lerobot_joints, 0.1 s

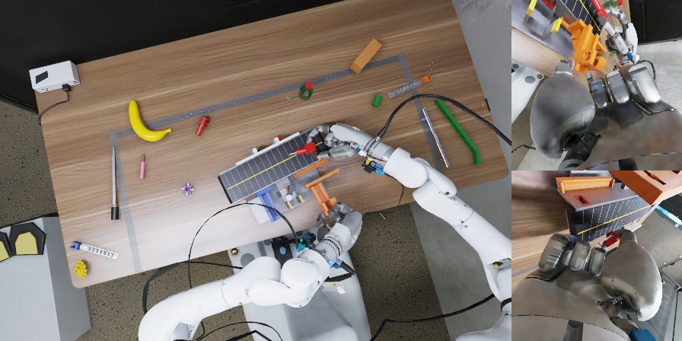R joints -52 -56 -21 -112 17 -14 17, 523 -110 140, -11 77 -63, -94 12 31, 28, tips -62 -146 230, -60 -183 230, -28 -145 132, -7 -147 129, 13 -153 122. L joints 19 40 58 -143 69 -33 -52, 339 -93 192, 70 8 -71, 16 -99 5, 27, tips -67 149 217, -68 188 220, -33 152 123, -12 154 120, 8 159 113. Camera 404 98 1133, 10 -3 -99, -28 -96 0
{"right_j1.pos": -51.8, "right_j2.pos": -56.3, "right_j3.pos": -21.3, "right_j4.pos": -111.8, "right_j5.pos": 17.4, "right_j6.pos": -14.1, "right_j7.pos": 16.7, "right_grip.pos": 30, "right_thumb_x.pos": -61.9, "right_thumb_y.pos": -145.5, "right_thumb_z.pos": 229.6, "right_index_x.pos": -60.1, "right_index_y.pos": -182.7, "right_index_z.pos": 229.6, "right_middle_x.pos": -28.2, "right_middle_y.pos": -145.3, "right_middle_z.pos": 131.9, "right_ring_x.pos": -7.1, "right_ring_y.pos": -146.8, "right_ring_z.pos": 129.0, "right_little_x.pos": 12.7, "right_little_y.pos": -152.8, "right_little_z.pos": 121.9, "left_j1.pos": 19.2, "left_j2.pos": 40.5, "left_j3.pos": 58.1, "left_j4.pos": -142.8, "left_j5.pos": 68.6, "left_j6.pos": -33.3, "left_j7.pos": -51.8, "left_grip.pos": 28, "left_thumb_x.pos": -66.7, "left_thumb_y.pos": 149.2, "left_thumb_z.pos": 217.2, "left_index_x.pos": -68.2, "left_index_y.pos": 188.4, "left_index_z.pos": 219.5, "left_middle_x.pos": -32.6, "left_middle_y.pos": 151.7, "left_middle_z.pos": 122.7, "left_ring_x.pos": -11.7, "left_ring_y.pos": 153.7, "left_ring_z.pos": 120.4, "left_little_x.pos": 8.2, "left_little_y.pos": 159.4, "left_little_z.pos": 113.2}

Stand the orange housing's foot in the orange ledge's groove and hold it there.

{"right_j1.pos": -51.8, "right_j2.pos": -56.3, "right_j3.pos": -21.3, "right_j4.pos": -111.8, "right_j5.pos": 17.4, "right_j6.pos": -14.1, "right_j7.pos": 16.7, "right_grip.pos": 0, "right_thumb_x.pos": -61.9, "right_thumb_y.pos": -145.4, "right_thumb_z.pos": 229.7, "right_index_x.pos": -60.1, "right_index_y.pos": -182.6, "right_index_z.pos": 229.6, "right_middle_x.pos": -28.2, "right_middle_y.pos": -145.3, "right_middle_z.pos": 131.9, "right_ring_x.pos": -7.1, "right_ring_y.pos": -146.8, "right_ring_z.pos": 129.0, "right_little_x.pos": 12.7, "right_little_y.pos": -152.8, "right_little_z.pos": 121.9, "left_j1.pos": 19.4, "left_j2.pos": 40.5, "left_j3.pos": 59.1, "left_j4.pos": -139.6, "left_j5.pos": 72.1, "left_j6.pos": -34.6, "left_j7.pos": -48.1, "left_grip.pos": 0, "left_thumb_x.pos": -66.7, "left_thumb_y.pos": 149.1, "left_thumb_z.pos": 217.2, "left_index_x.pos": -68.1, "left_index_y.pos": 188.2, "left_index_z.pos": 219.5, "left_middle_x.pos": -32.7, "left_middle_y.pos": 151.8, "left_middle_z.pos": 122.5, "left_ring_x.pos": -11.7, "left_ring_y.pos": 153.7, "left_ring_z.pos": 120.4, "left_little_x.pos": 8.2, "left_little_y.pos": 159.4, "left_little_z.pos": 113.2}
